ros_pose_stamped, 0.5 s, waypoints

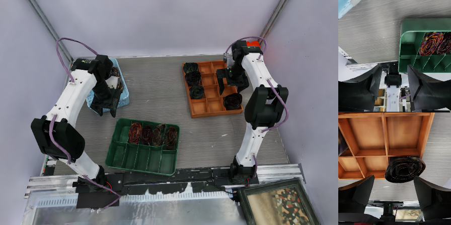R 400 -329 112, 13 0 -99, 5 -100 1, 87. L 265 251 173, -2 0 -100, -18 -98 0, 52. Camera -104 8 873, 46 -3 -89, -5 -100 1
right_pose: {position: {x: 0.4000, y: -0.3286, z: 0.1121}, orientation: {x: 0.998, y: 0.024, z: 0.065, w: 0.002}}
right_gripper: {position: 0.0872}
left_pose: {position: {x: 0.2654, y: 0.2514, z: 0.1735}, orientation: {x: -0.996, y: 0.092, z: 0.010, w: 0.001}}
left_gripper: {position: 0.0517}

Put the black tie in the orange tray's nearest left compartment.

right_pose: {position: {x: 0.3761, y: -0.3518, z: 0.1060}, orientation: {x: 0.999, y: 0.032, z: -0.008, w: -0.002}}
right_gripper: {position: 0.0878}
left_pose: {position: {x: 0.2655, y: 0.2513, z: 0.1736}, orientation: {x: -0.996, y: 0.092, z: 0.010, w: 0.001}}
left_gripper: {position: 0.0524}
